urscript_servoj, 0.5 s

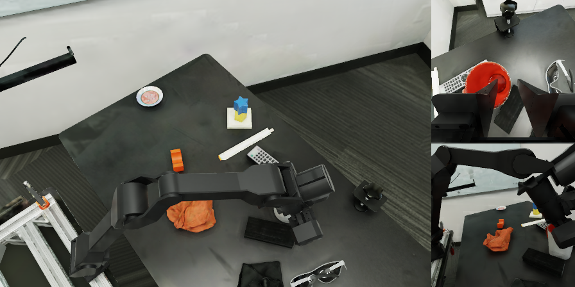R joints -32 123 108 -46 -8 -4, 462 -264 119, 48 -14 -86, -42 -90 -9, 35. Camera 78 -380 936, 36 40 -84, 75 -67 0
servoj([-0.5642, 2.1458, 1.8887, -0.8047, -0.1405, -0.0667])
rq_move(151)

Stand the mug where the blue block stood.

servoj([-0.5615, 2.1723, 1.8412, -0.7280, -0.1393, -0.0641])
rq_move(255)
